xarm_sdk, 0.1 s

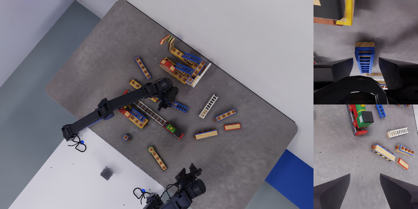R 272 -329 184, 55 22 -80, 83 -25 50, 52. L 511 -52 28, 12 -63 -77, 98 19 0, 45. Camera 296 -116 1526, 10 9 -99, 61 -79 -1
right.set_servo_cartesian([271.9, -329.5, 183.6, 148.1, -18.7, 84.2])
right.set_gripper_position(505)
left.set_servo_cartesian([511.3, -52.2, 28.2, -180.0, 40.0, 100.7])
left.set_gripper_position(433)

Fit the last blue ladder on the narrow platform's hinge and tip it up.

right.set_servo_cartesian([272.0, -329.2, 183.5, 148.2, -18.8, 84.2])
right.set_gripper_position(503)
left.set_servo_cartesian([511.5, -56.2, 18.9, -180.0, 39.7, 100.8])
left.set_gripper_position(434)
